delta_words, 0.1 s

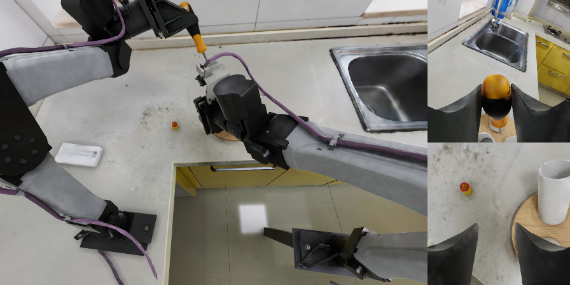R -39 412 274, -55 45 70, 81 8 59, 42. L -66 239 432, 94 -15 31, 24 -36 -90, 32. Camera 555, -4 91 41, 100 5 0

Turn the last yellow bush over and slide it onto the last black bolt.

R left 30 down 21 away 4 cw 9 tipright 1 open 1 L left 36 up 18 away 15 tipnear 1 ccw 5 tipright 1 close 32
